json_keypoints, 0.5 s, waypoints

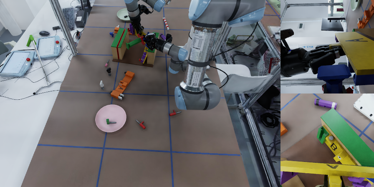R 433 -15 226, -20 -17 -97, -64 77 0, 21. L 396 94 261, 84 -54 0, 0 1 -100, 26. Camera 377 1112 1026, 3 -58 -82, -100 -4 0
{"right": {"points": [456.9, 4.7, 342.1, 446.6, -31.1, 226.2, 420.1, 0.5, 226.1]}, "left": {"points": [294.8, 158.3, 261.9, 395.8, 93.8, 238.4, 395.7, 93.3, 284.4]}}

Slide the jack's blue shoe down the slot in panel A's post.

{"right": {"points": [456.9, 4.4, 342.4, 439.7, -23.1, 226.4, 426.7, -7.6, 226.4]}, "left": {"points": [293.4, 157.5, 257.4, 395.3, 93.9, 248.2, 394.7, 93.3, 268.6]}}
